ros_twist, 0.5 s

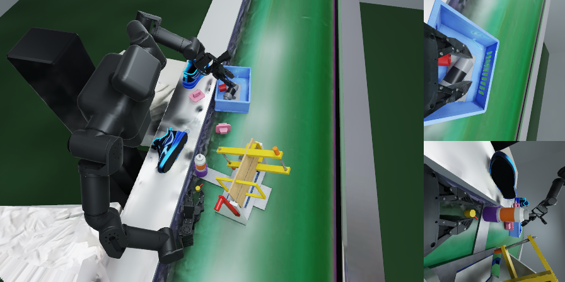R 260 -106 -8, -13 92 -37, 99 14 0, 40. L 304 569 83, 66 24 -71, 34 -94 0, 65. Camera 441 -513 1197, -13 50 -86, 97 24 -1

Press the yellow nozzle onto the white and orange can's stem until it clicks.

right_twist: {linear: {x: -0.004, y: 0.023, z: -0.010}, angular: {x: 0.00, y: 0.00, z: 0.00}}
right_gripper: {position: 0.033}
left_twist: {linear: {x: 0.000, y: 0.000, z: 0.000}, angular: {x: 0.00, y: 0.00, z: 0.00}}
left_gripper: {position: 0.066}
